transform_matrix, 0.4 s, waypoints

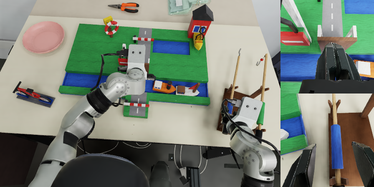R 309 -327 92, 79 -19 -58, -25 -97 -1, 47. L 429 3 130, 77 1 -64, 2 -100 1, 0. Camera 79 -37 660, 42 4 -91, 9 -100 0
right matrix: 0.564 -0.245 0.789 0.309 -0.154 -0.969 -0.191 -0.327 0.811 -0.014 -0.585 0.092; gripper: 0.047
left matrix: 0.639 0.020 0.769 0.429 0.018 -1.000 0.011 0.003 0.769 0.007 -0.640 0.130; gripper: 0.000

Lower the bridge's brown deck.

right matrix: 0.559 -0.267 0.785 0.308 -0.162 -0.964 -0.212 -0.335 0.814 -0.009 -0.581 0.096; gripper: 0.048
left matrix: 0.625 0.003 0.780 0.428 -0.003 -1.000 0.006 -0.004 0.780 -0.006 -0.625 0.136
